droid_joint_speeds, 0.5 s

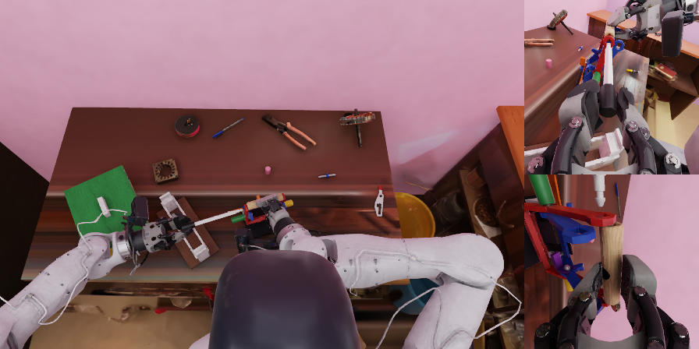R joints 14 -51 -16 -128 -66 0 62, 443 -10 206, 77 39 -50, 48 17 86, 21. L joints 22 -12 4 -99 28 -47 35, 382 196 193, 31 -95 2, -92 -29 27, 18. Camera 78 14 1111, 45 -2 -90, -1 -100 1

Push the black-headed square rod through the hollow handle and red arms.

[-0.06, 0.00, 0.02, 0.02, -0.05, -0.02, 0.00, 1.00, 0.00, 0.00, 0.00, 0.00, 0.00, 0.00, 0.00, 1.00]
